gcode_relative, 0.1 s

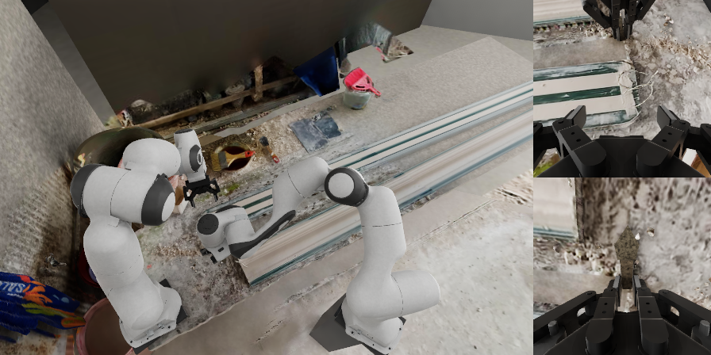R 229 191 23, 11 6 -99, -60 80 -1, 14. L 397 249 108, -42 -14 -90, -33 94 0, 85. Camera -185 -21 1215, 54 1 -84, 2 -100 0

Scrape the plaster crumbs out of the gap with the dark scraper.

T1 G91 G1 X-4.6 Y3.3 Z0.3 A0.2 B-0.1 C0.1 S0.5
